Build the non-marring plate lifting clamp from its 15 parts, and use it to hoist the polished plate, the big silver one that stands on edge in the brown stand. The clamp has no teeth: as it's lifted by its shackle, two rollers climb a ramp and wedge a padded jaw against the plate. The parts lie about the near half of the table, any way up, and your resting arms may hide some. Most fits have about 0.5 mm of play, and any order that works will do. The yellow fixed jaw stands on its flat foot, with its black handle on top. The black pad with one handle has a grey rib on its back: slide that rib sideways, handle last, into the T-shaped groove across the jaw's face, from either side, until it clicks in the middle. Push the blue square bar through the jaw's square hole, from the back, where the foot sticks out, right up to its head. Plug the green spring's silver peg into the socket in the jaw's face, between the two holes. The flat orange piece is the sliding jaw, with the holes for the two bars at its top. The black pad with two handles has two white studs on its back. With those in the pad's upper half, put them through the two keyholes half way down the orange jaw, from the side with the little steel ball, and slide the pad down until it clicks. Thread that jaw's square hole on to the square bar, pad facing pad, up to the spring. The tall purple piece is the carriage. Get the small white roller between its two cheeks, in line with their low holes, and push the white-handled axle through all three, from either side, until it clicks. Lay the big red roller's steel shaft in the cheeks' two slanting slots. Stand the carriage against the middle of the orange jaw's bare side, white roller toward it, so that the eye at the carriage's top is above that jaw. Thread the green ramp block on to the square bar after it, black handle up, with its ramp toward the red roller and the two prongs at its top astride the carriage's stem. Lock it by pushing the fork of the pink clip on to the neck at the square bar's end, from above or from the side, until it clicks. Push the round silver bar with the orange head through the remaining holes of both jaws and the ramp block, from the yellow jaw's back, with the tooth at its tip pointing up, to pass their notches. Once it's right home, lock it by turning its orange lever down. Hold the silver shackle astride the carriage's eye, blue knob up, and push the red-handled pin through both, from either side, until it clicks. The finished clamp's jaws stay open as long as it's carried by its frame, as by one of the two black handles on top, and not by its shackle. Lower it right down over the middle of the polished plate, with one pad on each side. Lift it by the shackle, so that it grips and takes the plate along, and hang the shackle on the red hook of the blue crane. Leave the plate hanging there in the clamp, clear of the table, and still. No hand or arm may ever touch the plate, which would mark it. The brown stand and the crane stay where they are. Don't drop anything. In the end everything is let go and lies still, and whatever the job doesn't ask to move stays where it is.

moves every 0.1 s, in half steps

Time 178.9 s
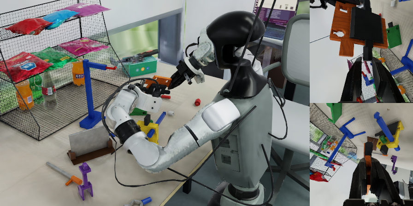C529 R512625503429570505533540415008e570598530 L489622490517517597468594490015e499630414

L490518497
L493516495499498504490
L492516497
L495514495501500504490
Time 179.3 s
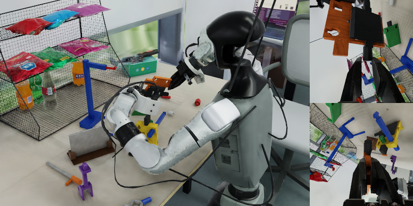C529 R512625502429570505534540415008e570598530 L488623490517515597467594491015e499632414

L493516495501502504490
L493518495
L493518495
L493516495495498503490
